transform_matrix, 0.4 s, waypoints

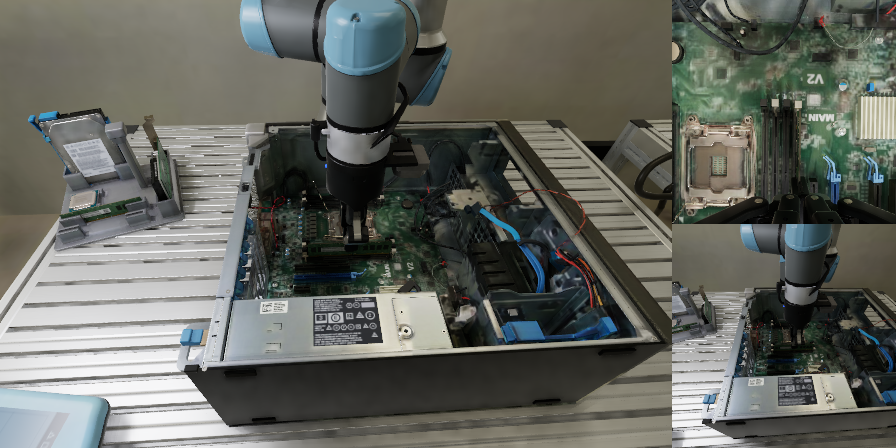R 413 -32 62, 1 -1 -100, 100 -1 1, 2. Camera 761 -85 469, -69 6 -72, 7 100 1
matrix: 0.011 1.000 0.009 0.413 1.000 -0.010 -0.007 -0.032 -0.007 0.009 -1.000 0.062; gripper: 0.002

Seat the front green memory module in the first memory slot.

matrix: 0.011 1.000 0.008 0.413 1.000 -0.011 -0.006 -0.032 -0.005 0.008 -1.000 0.057; gripper: 0.000
